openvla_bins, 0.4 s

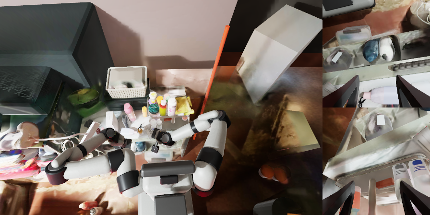R 8 189 1182, 16 18 97, -92 -33 21, 60. L -234 259 1155, 1 46 89, -99 -9 5, 47. Camera 1225, -1 -51 -86

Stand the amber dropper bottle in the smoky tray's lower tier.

111 130 131 136 116 103 171 123 136 129 127 130 131 137
